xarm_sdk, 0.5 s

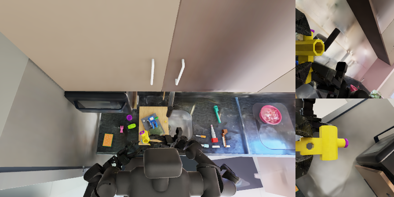R 233 42 242, 4 97 25, 81 12 -58, 36. L 202 92 291, 60 -79 10, -46 -44 -77, 55. Camera 77 58 1347, 39 -1 -92, 0 -100 1
right.set_servo_cartesian([232.6, 41.7, 242.3, -66.2, -50.9, -21.1])
right.set_gripper_position(323)
left.set_servo_cartesian([202.3, 91.7, 290.8, -82.8, -39.0, -147.4])
left.set_gripper_position(492)

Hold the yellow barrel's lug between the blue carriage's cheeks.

right.set_servo_cartesian([232.6, 41.7, 242.2, -66.2, -50.9, -21.1])
right.set_gripper_position(0)
left.set_servo_cartesian([223.0, 67.4, 298.1, -83.1, -38.9, -147.7])
left.set_gripper_position(483)
